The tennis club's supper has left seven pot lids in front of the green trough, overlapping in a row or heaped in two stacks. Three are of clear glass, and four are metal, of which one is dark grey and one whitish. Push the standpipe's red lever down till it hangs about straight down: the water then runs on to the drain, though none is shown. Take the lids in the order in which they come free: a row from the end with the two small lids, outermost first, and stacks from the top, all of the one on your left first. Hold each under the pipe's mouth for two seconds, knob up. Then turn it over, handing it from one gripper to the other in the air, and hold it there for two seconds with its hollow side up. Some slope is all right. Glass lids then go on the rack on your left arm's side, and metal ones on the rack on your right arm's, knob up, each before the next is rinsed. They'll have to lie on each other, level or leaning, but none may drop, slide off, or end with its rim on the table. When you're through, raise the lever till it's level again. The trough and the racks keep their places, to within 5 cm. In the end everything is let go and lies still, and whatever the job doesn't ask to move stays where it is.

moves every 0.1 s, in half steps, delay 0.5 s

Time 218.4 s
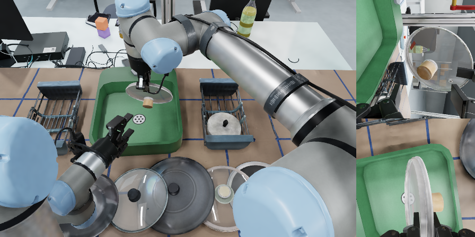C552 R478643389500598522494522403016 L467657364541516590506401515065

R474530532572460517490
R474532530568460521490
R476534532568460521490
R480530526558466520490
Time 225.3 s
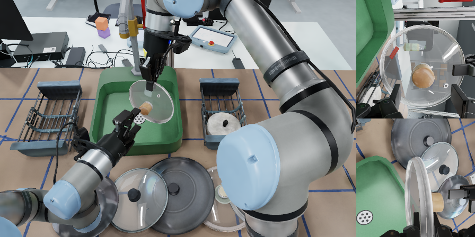C552 R483634379485593466462463415016 L474644359540517590507401516065

L510506528
L520510552
L529514570
L531516576
L533516574
L524512554500498500460
L516508532500498500460
L508504516500500500460
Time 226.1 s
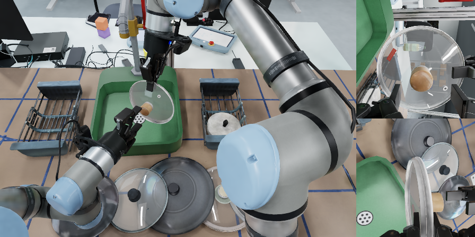C552 R483634379485593466463463415016 L475645362540517590507401515065

L504502506
L502500502500500500460
L502498500502500500461
L502498500500500500463
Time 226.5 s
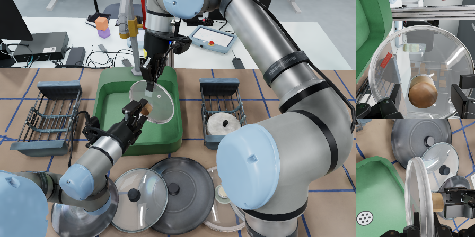C552 R483634379485593466463463415016 L479646370540517590507401515065

L502498500500500500463
L502498500500500500463
hold
R498502500500500500530
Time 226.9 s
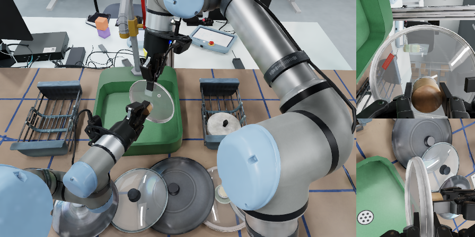C552 R483634379485593466463463415016 L479647372540517590507401516037

R498502500500500500530
R498502500500500500530
R498502500500500500530
R508488502500500500520
R516474506500500500506
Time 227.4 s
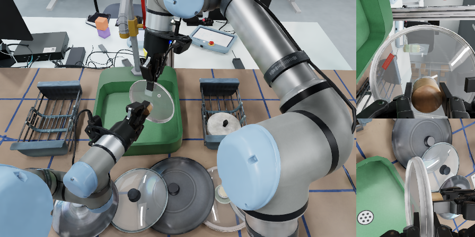C552 R483634379485593466463463415016 L479647372540517590507401516036

R532442510 L482504502496502504490
R548416518 L464510506490502506490
R550414518 L424524513476504514490
R548420518 L390536519466506520490
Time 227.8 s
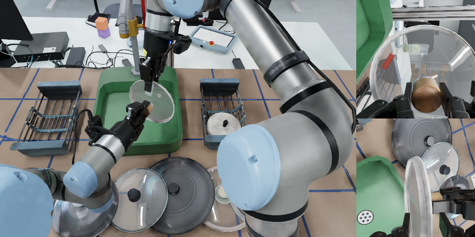C552 R483634379485593466463463415043 L480647372540517590507401516036

R536444514 L364544523456508526490
R524466510 L350548523452508528490
R514484506 L342550523450508530490
R508494504 L338550521448510530490
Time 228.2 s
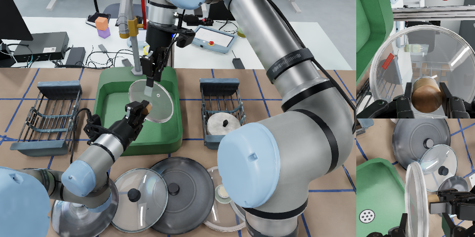C552 R486627380485593467463464415046 L478647372540519590508402517036

R504500502 L332548523446510530490
L326550523444510530490
R498504500 L314552525440510532490
R498504500 L302556526436512535490
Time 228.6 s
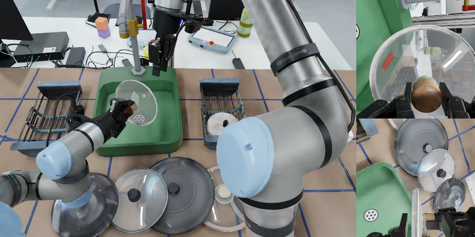C552 R491619381485593467463464415046 L463652375539538584519407533036

R498504500 L290560526432512537490
R498504500 L282562528430514539490
L278564528428514539490
L274564528428514539490
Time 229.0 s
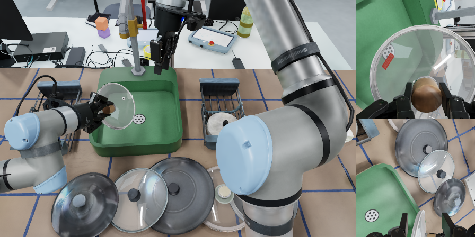C552 R492619382485593466463463415046 L443658379536560571532420551036

L274564528428514539490
R498496498 L272564528428514541490
R500496498 L288572526432512537490
R500496498 L304580526436512535490
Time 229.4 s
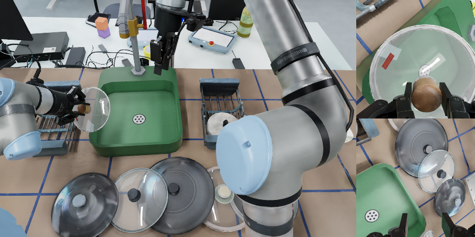C552 R491619382485593466463463415046 L418665383527582550545443569036

R500496498 L354584519452508526490
R500496500 L400584513468506518490
L442564506482504510490
L470544502490502506490
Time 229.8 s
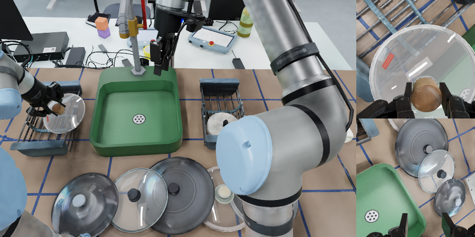C552 R491620382485593466463463415046 L391673387514597522556474579036

L484526502
L492514500
L496508500
L498506500
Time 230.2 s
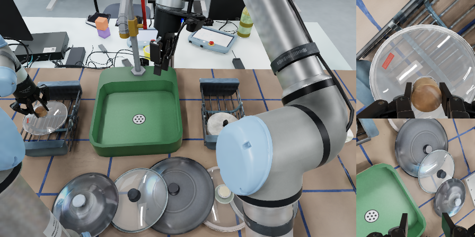C552 R491619382485593466463463415046 L372682389502600501561498579036

hold
hold
hold
hold
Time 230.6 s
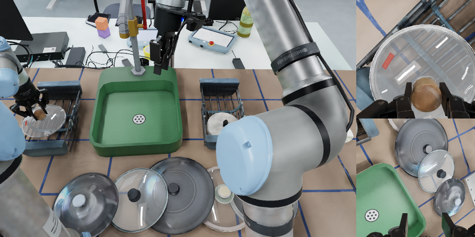C552 R491619382485593467463464415046 L370686390500600498561502579036

hold
hold
L504508500
L506516498502500498490
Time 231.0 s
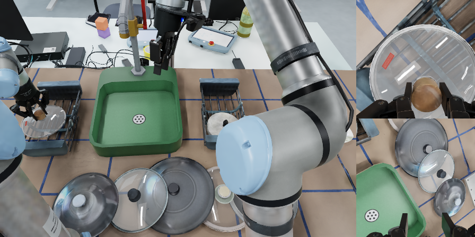C552 R491619382485593466463463415046 L369687390500600497561502579036

L506538498
L504556498
L502574500
L500584500
L500582500
L500574500
L500558500
L500546498
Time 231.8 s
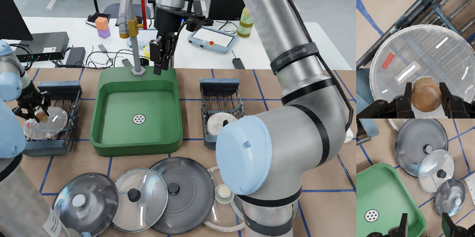C552 R491619382485593466463463415046 L370691390501600498561501579036

L500530498
L500518498
L500510500
L500504500
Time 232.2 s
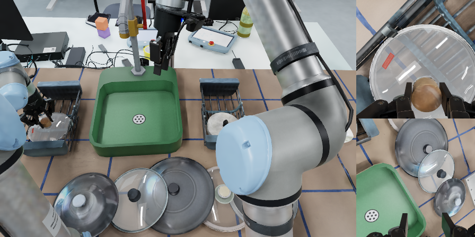C552 R491619382485593466463463415046 L370700390501600498561501579036

hold
hold
hold
hold
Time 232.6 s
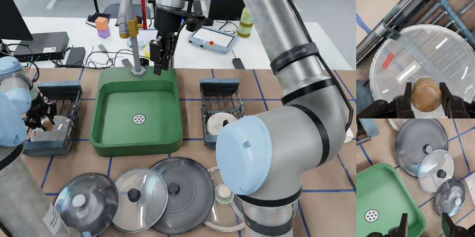C552 R491619382485593466463463415046 L370704389501600498561501579036

R496508486502496500500 L500498500500500500528
R490518472502492500500 L500498500500500500528
R477542436506480498500 L500498500500500500528
R463564406510470498500 L500498500500500500528
R449588374514460498500 L500480500500500500524
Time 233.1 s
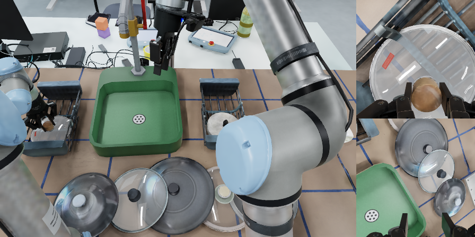C552 R491619382485593466463463415046 L370705389501600498561501579036

R439604350516452498500 L500460500500500500509
R431616337518446496500 L510414500502498500500
R423624331518442496500 L520374500
R413630335520440496500 L562352498502488500500
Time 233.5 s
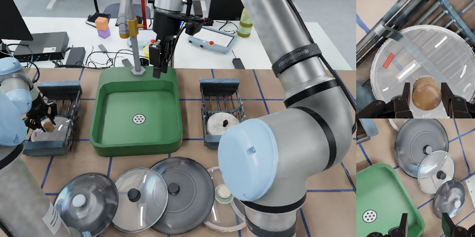C552 R490621379487593467465464413046 L370705389501600498561501579048

R405632339520440496500 L604342497502482500500
R393636349520440496514 L642344495502474500500
R385636355520438496514 L668348493502470502500
R375638367520438496514 L682352491502466502500
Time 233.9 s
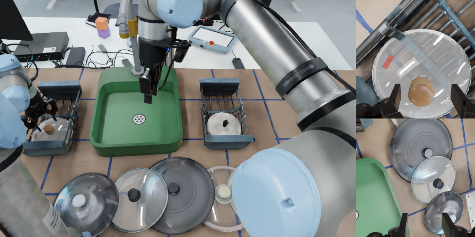C552 R483633363493595471482470406046 L370700389501600498561501579065

R365638375520438496514 L688356491502466502500
R357642389520440496500 L692358490500464502500
R349644399520440496500 L692358490500464500500
R341642409520440496500 L686362489500466500500
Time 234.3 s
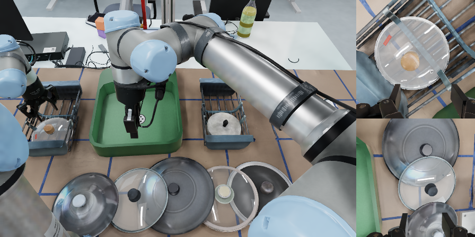C552 R472648344501598478506478403046 L381682389501600499556500583065

R335642417518440496500 L680368489502468500500
R337636427518444496500 L650390491502472500500
R341630433518446496500 L622412493502478500500
R368608447514456496500 L582440495502486500500
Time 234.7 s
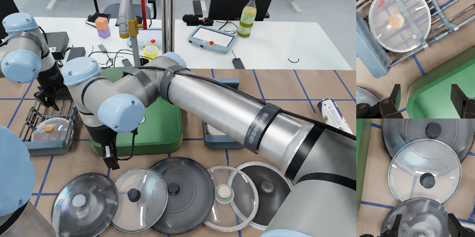C552 R456664329507599488530486406060 L403665389501600500543500590065

R394588457512464498500 L550464496500492500500
R430560471508476498500 L528480498
R456538482504486500500 L514490500
R476522490502492500500 L506496500
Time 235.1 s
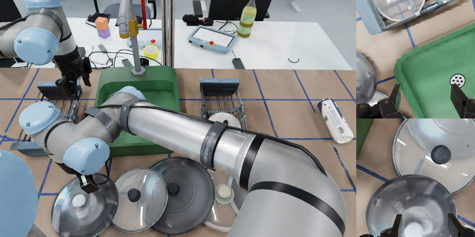C552 R437681319510599498552493415060 L424649388501600500531500595065

R488512494
R494508496
R496506496
R498504498
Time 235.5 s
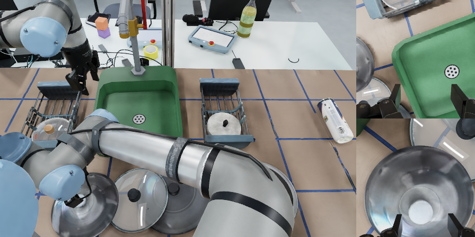C552 R424691314511599505565497424060 L432643387501600500526499597065

hold
hold
hold
hold
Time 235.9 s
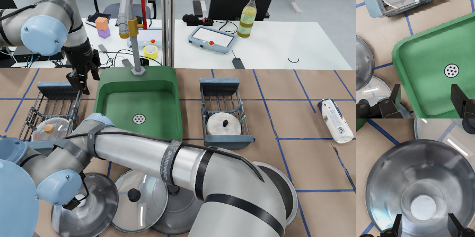C552 R421693313511599506567497425060 L432643387501600500526500597065

hold
R502514502
R506528502
R508554504
R514576504
R514580506
R514578506
R510558504500500498460
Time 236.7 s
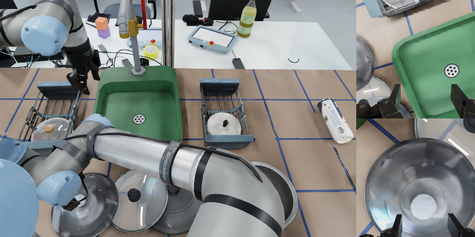C552 R421694313511599506567497426060 L432643387501600500526500597065

R508538504500500498460
R504520502500500498460
R502508502
R502502502500500500460
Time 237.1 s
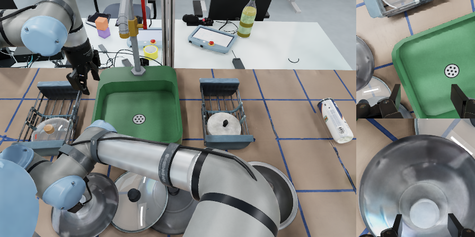C552 R422701313511599506567497426060 L432643387501600500526500597065

R502500500500500500468
R502500500500500500467
R502500500500500500467
R502482500
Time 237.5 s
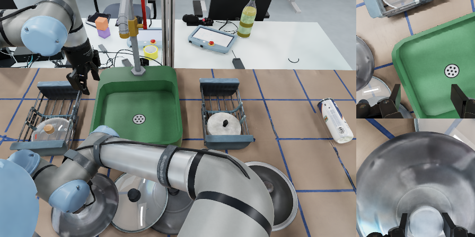C552 R423706313511599506567497426039 L432643387501600500526500597065

R502466500
R512426518
R520386534502500504490
R545378578502500510490
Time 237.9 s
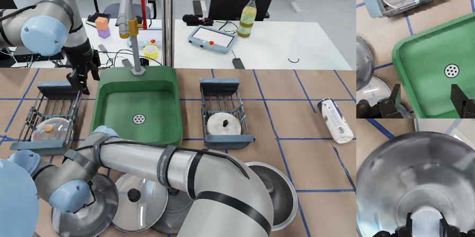C552 R423706313511599506567497426033 L432643387501600500526500597065

R569382617502500514490
R589396649502500520490
R603410667502498522490
R609418679502498522490
R611422685502498524490
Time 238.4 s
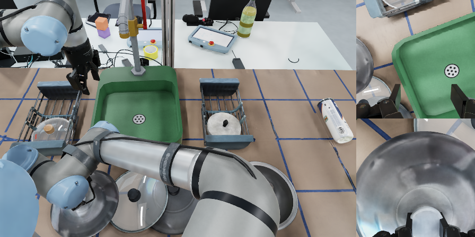C552 R424700315511599506567497426033 L432643387501600500526500597065

R611426689502498524490
R606430693502498524490
R602432695504498524490
R598434699504498524490
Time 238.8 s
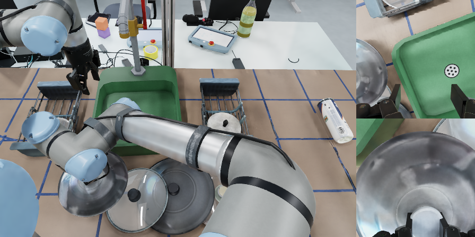C552 R433687331504600507567502426033 L432643387501600500526500597065

R594436703504498524490
R590436707504498524490
R584438709504498524490
R582444711502498524490
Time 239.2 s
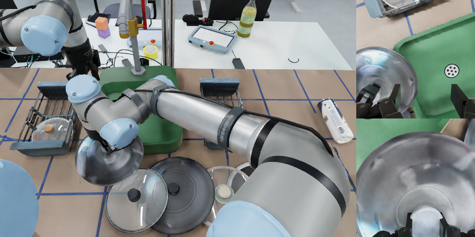C552 R446679354495600507567509427033 L432643387501600500526500597065

R574452705502498522490
R570456697502498522490
R557464662502500518490
R545472632502500514490
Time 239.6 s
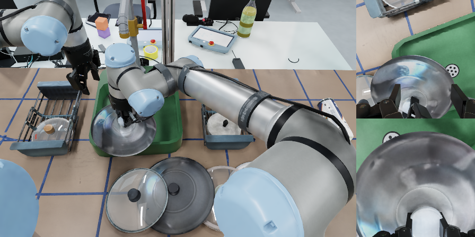C552 R457671378485599508567516427033 L432643387501600500526500597065

R529480588502500510490
R518488554
R510492528
R506496514
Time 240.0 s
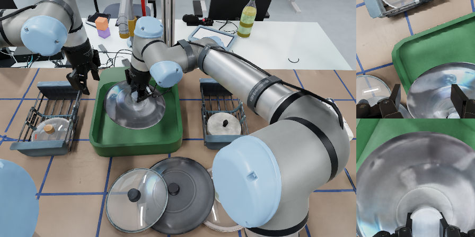C552 R466666402476597509566523428033 L432643387501600500526500597064

R502498506
R502498504
hold
hold
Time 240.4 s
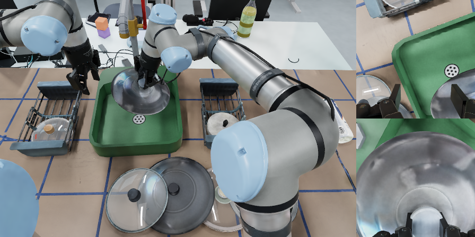C552 R471663414471595509564527428033 L432643387501600500526500597064

hold
hold
hold
hold
